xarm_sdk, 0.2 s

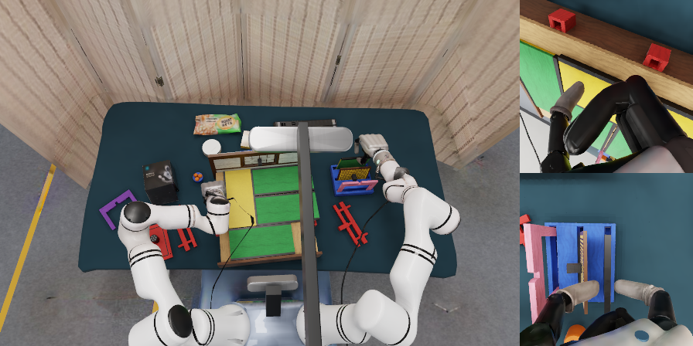R 555 -347 131, -1 15 -99, 100 6 0, 17, tips 14 96 114, 4 116 149, -8 77 94, -25 82 77, -43 75 77. L 389 147 92, -26 -49 -83, 89 21 -41, 53, tips 23 88 127, 44 133 144, 34 76 79, 51 74 70, 61 80 51. Camera 15 45 1238, 40 -2 -92, -3 -100 1
right.set_servo_cartesian([555.5, -347.1, 131.3, 179.9, -8.9, 93.4])
right.set_gripper_position(136)
right.move_thumb(14.2, 96.3, 114.5)
right.move_index(4.4, 116.2, 148.8)
right.move_middle(-8.0, 77.4, 94.1)
right.move_ring(-24.7, 81.6, 77.5)
right.move_little(-43.2, 75.5, 77.2)
left.set_servo_cartesian([389.0, 146.6, 91.6, -153.9, 22.6, 114.2])
left.set_gripper_position(454)
left.move_thumb(23.0, 88.3, 126.9)
left.move_index(44.3, 133.0, 144.4)
left.move_middle(34.3, 75.6, 78.9)
left.move_ring(51.0, 74.4, 69.8)
left.move_little(60.8, 80.4, 51.0)

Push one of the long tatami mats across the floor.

right.set_servo_cartesian([555.5, -347.1, 131.2, 179.9, -8.8, 93.5])
right.set_gripper_position(224)
right.move_thumb(14.3, 96.5, 113.8)
right.move_index(4.4, 115.3, 148.5)
right.move_little(-43.1, 75.5, 77.1)
left.set_servo_cartesian([389.1, 146.7, 91.6, -153.9, 22.6, 114.2])
left.set_gripper_position(509)
left.move_thumb(22.6, 89.0, 126.1)
left.move_index(44.3, 132.8, 144.4)
left.move_middle(34.3, 75.6, 78.8)
